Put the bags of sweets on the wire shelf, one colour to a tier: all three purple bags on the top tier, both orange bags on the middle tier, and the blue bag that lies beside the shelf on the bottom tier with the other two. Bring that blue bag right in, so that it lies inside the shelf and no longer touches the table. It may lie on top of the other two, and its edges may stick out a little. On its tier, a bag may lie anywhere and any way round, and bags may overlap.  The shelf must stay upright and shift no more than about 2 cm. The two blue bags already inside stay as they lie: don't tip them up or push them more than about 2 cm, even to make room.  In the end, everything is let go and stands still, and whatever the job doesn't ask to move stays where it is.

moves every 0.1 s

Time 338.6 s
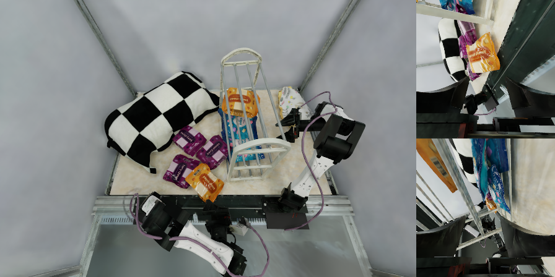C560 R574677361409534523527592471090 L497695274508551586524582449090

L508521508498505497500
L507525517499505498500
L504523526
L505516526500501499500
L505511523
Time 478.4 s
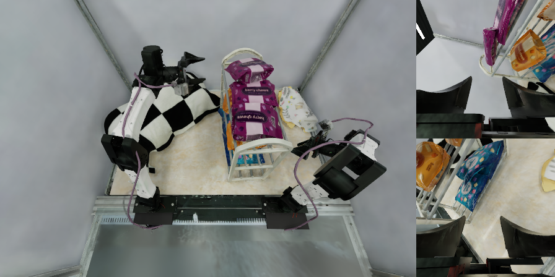C560 R593678342431538562572547551090 L492610391600505506497596471079

L483487489502501500514
L495491490502503499509
L500495494502503499500
L500495495502503499500
L500495495502503499500
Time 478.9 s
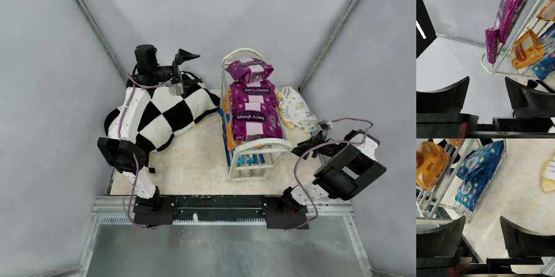C560 R593678342431538562572547551090 L489608389600505506497596472089

L500496496
L500496497
L499496498
L499497499
L499497500
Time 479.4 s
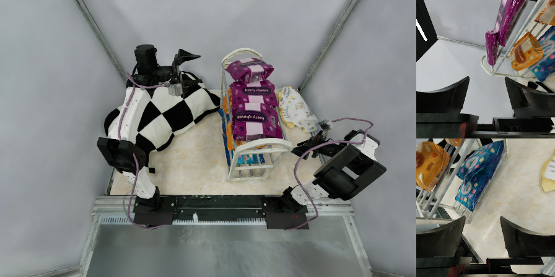C560 R593678342431538562572547551090 L489607388600504503497596473089

L499498501
L499499501
hold
hold
hold
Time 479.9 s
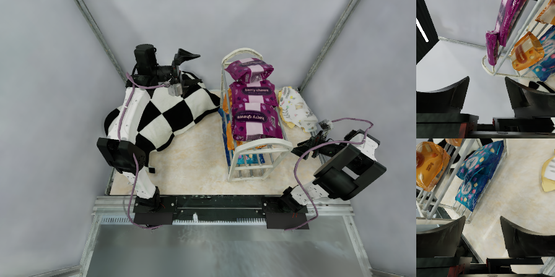C560 R593678342431538562572547551090 L489607388600504503497596474089

hold
hold
hold
hold
hold
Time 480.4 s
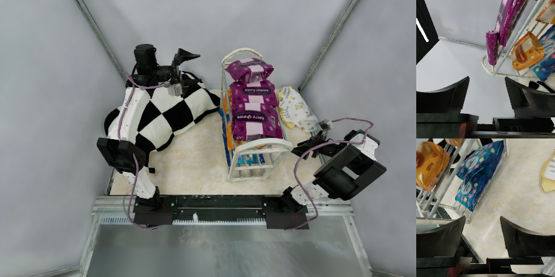C560 R593678342431538562572547551090 L489607388600504503497596474089

hold
hold
hold
hold
hold
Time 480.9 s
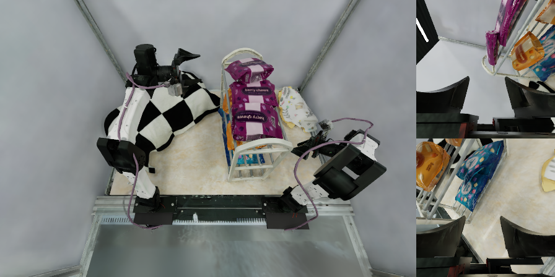C560 R593678342431538562572547551090 L489607388600504503497596474089

done
